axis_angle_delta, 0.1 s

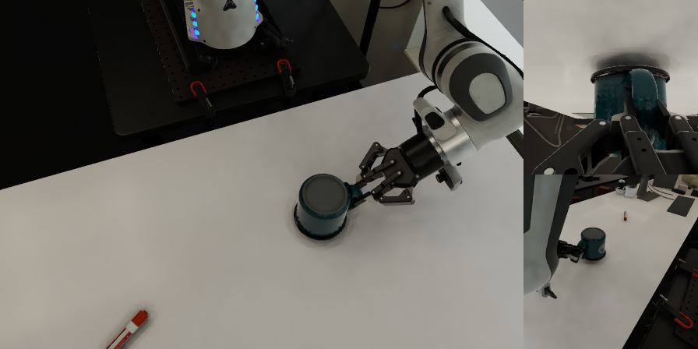R 519 94 65, 0 -84 -54, 100 0 0, 23. Camera 832 -216 825, -47 18 -86, 35 94 0

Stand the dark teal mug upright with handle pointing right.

position: -0.5 0.0 6.4; rotation: 0.81 -0.33 -0.49 0.1; gripper: 0.0
